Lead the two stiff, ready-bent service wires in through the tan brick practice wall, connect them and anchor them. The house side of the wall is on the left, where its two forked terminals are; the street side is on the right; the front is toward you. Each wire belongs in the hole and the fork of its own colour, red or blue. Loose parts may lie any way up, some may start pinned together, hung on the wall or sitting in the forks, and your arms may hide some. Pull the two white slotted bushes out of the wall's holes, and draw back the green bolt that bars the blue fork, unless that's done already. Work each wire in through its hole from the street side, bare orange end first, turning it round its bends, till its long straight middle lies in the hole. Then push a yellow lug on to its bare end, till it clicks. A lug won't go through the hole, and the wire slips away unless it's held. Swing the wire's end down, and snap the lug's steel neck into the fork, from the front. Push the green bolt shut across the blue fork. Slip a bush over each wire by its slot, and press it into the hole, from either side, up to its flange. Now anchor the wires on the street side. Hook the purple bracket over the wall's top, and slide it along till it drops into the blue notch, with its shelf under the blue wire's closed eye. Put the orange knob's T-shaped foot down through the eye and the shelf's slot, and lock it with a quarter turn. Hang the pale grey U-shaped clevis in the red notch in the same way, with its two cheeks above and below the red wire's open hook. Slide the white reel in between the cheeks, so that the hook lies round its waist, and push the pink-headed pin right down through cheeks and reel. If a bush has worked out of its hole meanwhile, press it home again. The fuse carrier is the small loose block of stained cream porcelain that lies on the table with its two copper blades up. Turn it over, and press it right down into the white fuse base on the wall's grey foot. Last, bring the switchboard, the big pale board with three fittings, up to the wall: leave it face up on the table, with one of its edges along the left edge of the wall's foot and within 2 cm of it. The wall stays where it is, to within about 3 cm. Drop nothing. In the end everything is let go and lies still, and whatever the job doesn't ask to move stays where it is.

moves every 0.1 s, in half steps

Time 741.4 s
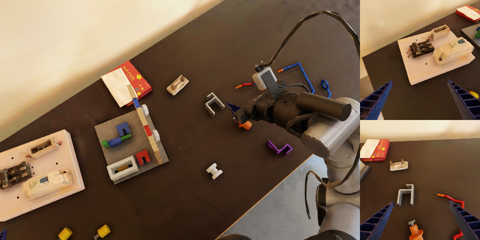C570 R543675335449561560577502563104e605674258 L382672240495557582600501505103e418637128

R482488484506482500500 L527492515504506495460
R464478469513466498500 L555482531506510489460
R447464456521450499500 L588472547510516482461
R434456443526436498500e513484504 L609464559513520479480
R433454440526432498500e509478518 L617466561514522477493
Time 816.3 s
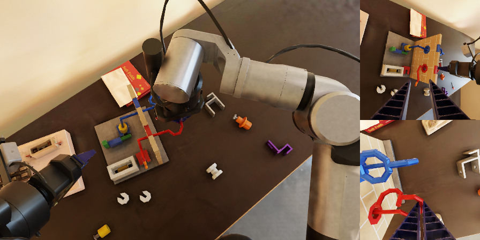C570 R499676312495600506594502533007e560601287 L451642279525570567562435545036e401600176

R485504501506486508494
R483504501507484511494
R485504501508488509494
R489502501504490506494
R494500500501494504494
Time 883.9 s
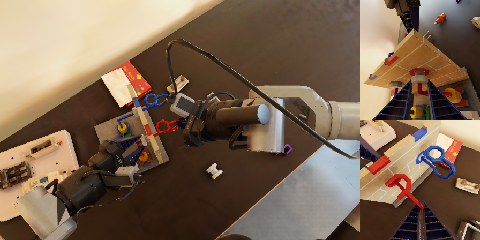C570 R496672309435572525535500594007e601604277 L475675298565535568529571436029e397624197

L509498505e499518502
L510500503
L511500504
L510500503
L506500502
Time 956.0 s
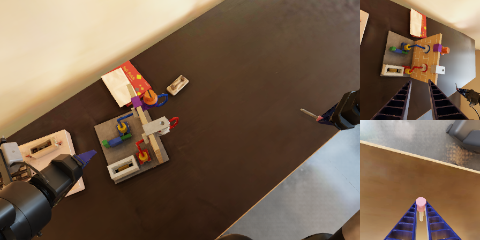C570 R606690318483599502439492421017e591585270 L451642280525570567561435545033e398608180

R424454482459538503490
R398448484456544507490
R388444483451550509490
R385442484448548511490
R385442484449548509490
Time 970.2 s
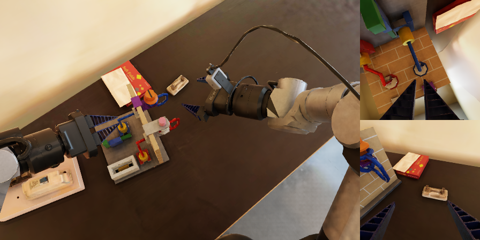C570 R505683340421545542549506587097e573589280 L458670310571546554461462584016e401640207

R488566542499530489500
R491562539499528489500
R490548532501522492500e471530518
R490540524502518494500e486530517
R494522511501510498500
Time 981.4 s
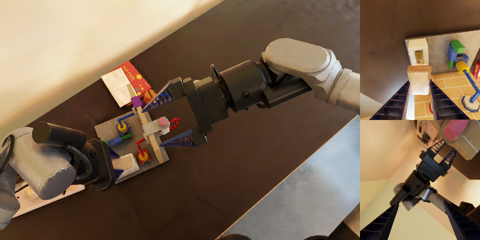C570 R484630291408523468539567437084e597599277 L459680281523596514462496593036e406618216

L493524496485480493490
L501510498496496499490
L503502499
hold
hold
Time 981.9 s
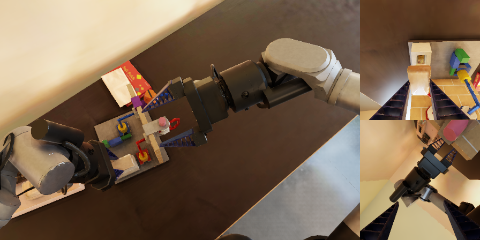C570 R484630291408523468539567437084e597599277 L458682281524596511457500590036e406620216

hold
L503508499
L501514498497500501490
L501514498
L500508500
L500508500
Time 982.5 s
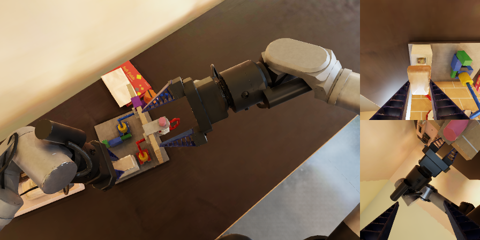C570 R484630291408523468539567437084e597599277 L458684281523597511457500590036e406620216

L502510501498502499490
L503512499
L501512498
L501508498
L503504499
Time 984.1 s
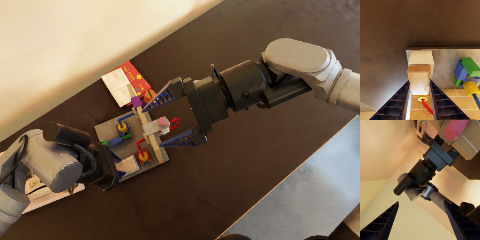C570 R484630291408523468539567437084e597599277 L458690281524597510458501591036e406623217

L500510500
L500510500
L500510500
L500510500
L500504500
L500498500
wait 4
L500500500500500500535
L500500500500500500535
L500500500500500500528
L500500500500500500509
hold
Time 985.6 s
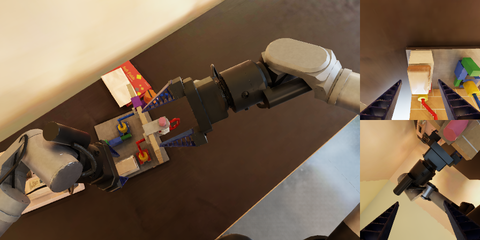C570 R484630291408523468539567437084e597599277 L458690281524597510458501591069e406623217

hold
hold
L494472498
L487446496
L476442496
L471454491
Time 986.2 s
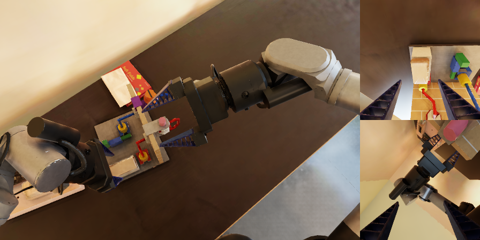C570 R484630291408523468539567437084e597599277 L455682279524597509458502591070e405619215

L449474481
L430488475499500502500
L416490486495500509500
L413480503494500513500
L398468522494498517500
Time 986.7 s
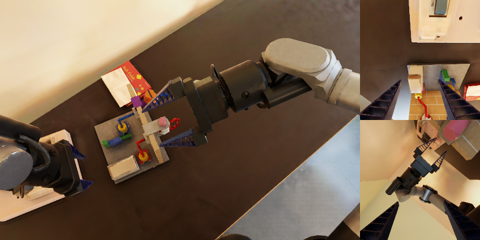C570 R484630291408523468539567437084e597599277 L435676277517598506460502591070e404616211

L390464529493498523500
L386468533490500524500
L385474532489500526500
L382494527488498530500e548478553
L383508523488498532500e555486558
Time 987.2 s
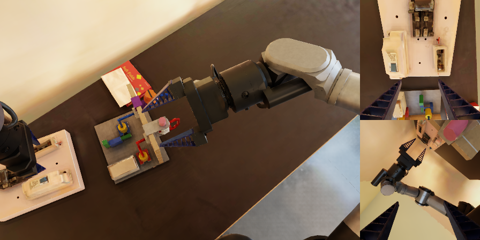C570 R484630291408523468539567437084e597599277 L405672285491600496462500592070e413612222

L395518512489498528500
L417522504491498522500
L440530485493498515500
L459538466498498508500
L468538456
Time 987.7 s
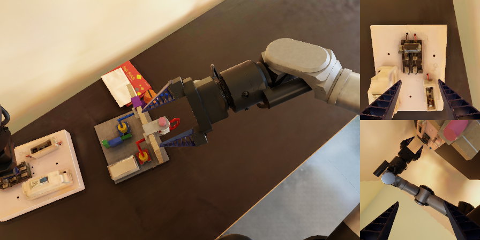C570 R484630291408523468539567437084e597599277 L387679282477597491460499592070e415614225

L481534456e464492455
L493520475e483490475
L493504489
hold
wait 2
L496516499
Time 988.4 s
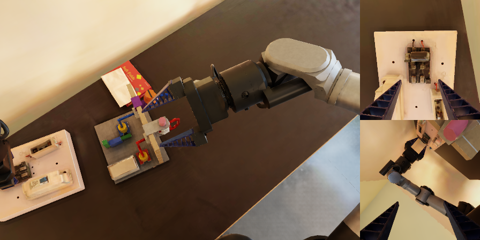C570 R484630291408523468539567437084e597599277 L386683278476597490461500592070e410613220

L492534498
L490542492
L489538490
L490534491
L490534492
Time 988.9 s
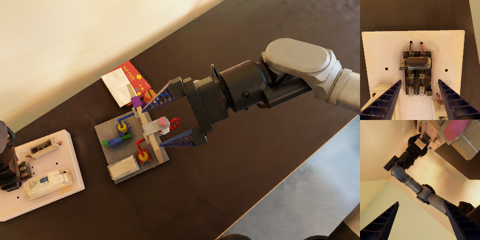C570 R484630291408523468539567437084e597599277 L384691277476597491461499592070e409617219

L494520494
L497508495
hold
hold
L499502497498500499460
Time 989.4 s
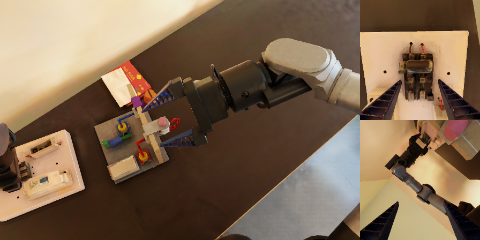C570 R484630291408523468539567437084e597599277 L383693276476597490461500592063e409617219

L499502497498500499460
L501502498500502500460
L502502501500502500460
L500502500500500500460
L500502500500500500460
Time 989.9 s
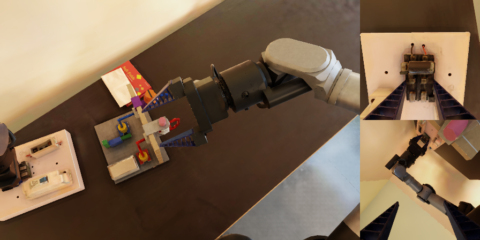C570 R484630291408523468539567437084e597599277 L383693276476597490461500592048e409617219

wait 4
L502496501
L504488501
L521488507500498500490
L536490514500496500490
L548494522500496500490
L550494522
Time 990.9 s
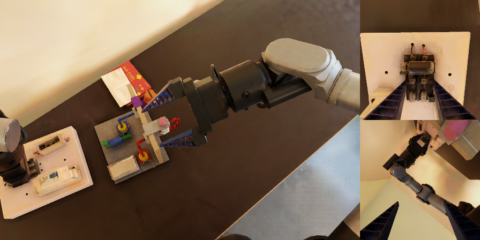C570 R484630291408523468539567437084e597599277 L390692278476596489458500591048e410617221

L531494514
L525494512
L529492516502498501490
L532492517
L525494514
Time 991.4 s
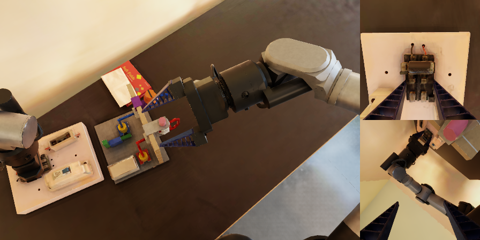C570 R484630291408523468539567437084e597599277 L397692281476596489457500591048e413617224

L521494513
L520494511e511486510
L516492509e510486508
L508492507
L506494506
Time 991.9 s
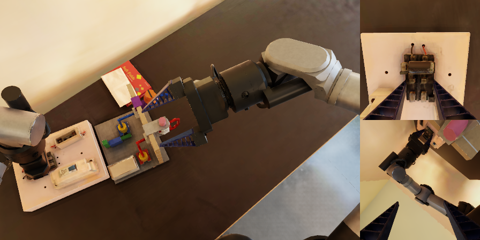C570 R484630291408523468539567437084e597599277 L401693283476597489458500591048e414615226

L504498506
L503502505
L501504503
hold
hold
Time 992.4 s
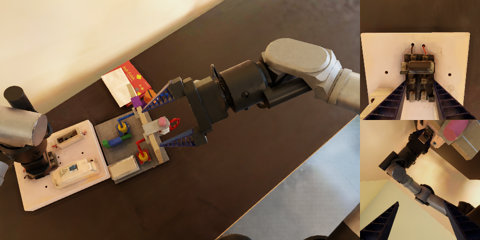C570 R484630291408523468539567437084e597599277 L401693283476596489458500591048e415616226

hold
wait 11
L501502503501500498522
L501502503501500498522
L501502503500500500518
hold
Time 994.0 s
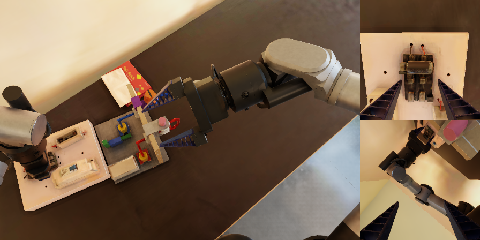C570 R484630291408523468539567437084e597599277 L401693284476597489457499590069e415615226

hold
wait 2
L508476501
L515448505
L513422511
L511414510
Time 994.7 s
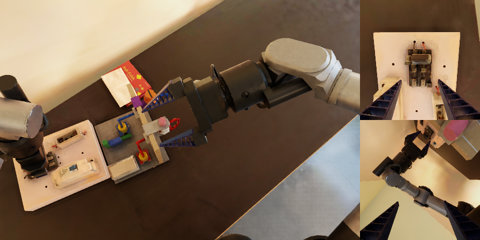C570 R484630291408523468539567437084e597599277 L403682284476596488457500590069e417612227

L506426506
L505440504
L501468503
L503488503e508486501
Le506490500
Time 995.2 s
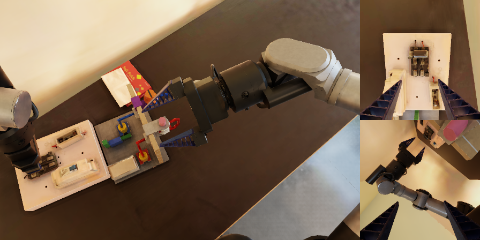C570 R484630291408523468539567437084e597599277 L404673285477597489457500590069e419607227

L497496501
hold
hold
hold
hold
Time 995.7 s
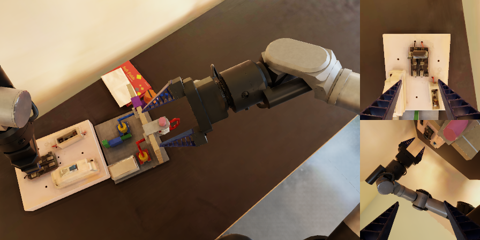C570 R484630291408523468539567437084e597599277 L404672285477597489457500590069e420606227

hold
hold
hold
hold
hold
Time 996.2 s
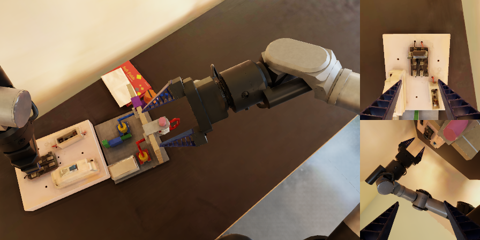C570 R484630291408523468539567437084e597599277 L404672285476597489458500591069e420606227

hold
hold
hold
hold
hold
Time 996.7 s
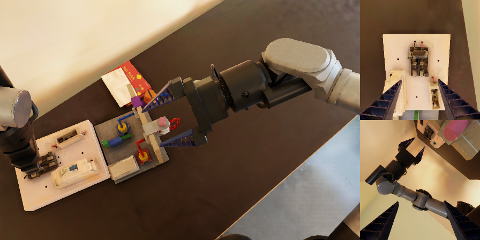C570 R484630291408523468539567437084e597599277 L404672285476597489458500591069e420606227

done
